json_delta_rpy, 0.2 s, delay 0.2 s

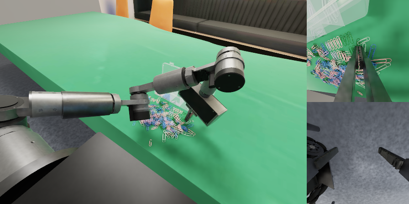R 180 -378 -498, 10 -5 -99, 5 -100 6, 92. L 517 127 15, 12 21 -97, -36 -90 -24, 3. Base. Head 35 42. Camera 130 32 447, 61 43 -67, 57 -82 0

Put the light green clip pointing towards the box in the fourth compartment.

{"left": {"position": {"x": 0.7, "y": -4.3, "z": 0.0}, "rotation": {"roll": -0.2, "pitch": 0.2, "yaw": -8.4}}}
